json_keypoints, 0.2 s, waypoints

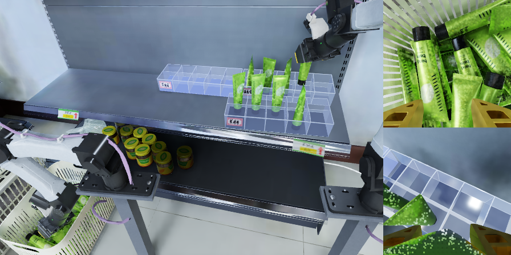R 443 -209 606, 65 29 -70, 37 -93 -4, 38. L 11 657 143, -3 59 -80, 92 -30 -26, 38. Camera -416 1 1016, 75 17 -64, 16 -98 -8
{"right": {"points": [365.2, -243.5, 690.2, 432.1, -181.8, 606.8, 453.6, -235.4, 604.4]}, "left": {"points": [14.3, 586.1, 239.1, 37.5, 648.6, 135.1, -16.0, 666.1, 150.0]}}

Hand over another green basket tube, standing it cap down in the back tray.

{"right": {"points": [366.4, -250.0, 699.0, 444.6, -208.4, 617.3, 451.8, -227.1, 617.2]}, "left": {"points": [8.6, 588.3, 238.0, 24.9, 657.9, 137.3, -28.8, 671.2, 154.5]}}
